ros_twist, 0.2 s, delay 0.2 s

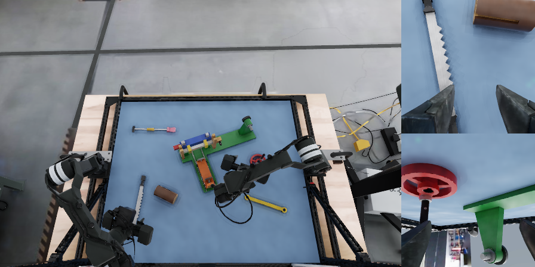R 18 -173 72, 71 -25 -66, 36 93 2, 79. L -213 260 74, 50 -25 -83, -33 -94 9, 36. Camera -301 10 1031, 42 1 -91, 0 -100 -1

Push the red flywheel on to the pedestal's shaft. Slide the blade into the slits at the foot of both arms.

right_twist: {linear: {x: -0.011, y: -0.033, z: -0.021}, angular: {x: 0.00, y: 0.03, z: -0.18}}
right_gripper: {position: 0.080}
left_twist: {linear: {x: -0.044, y: 0.018, z: -0.012}, angular: {x: 0.07, y: 0.12, z: 0.14}}
left_gripper: {position: 0.036}
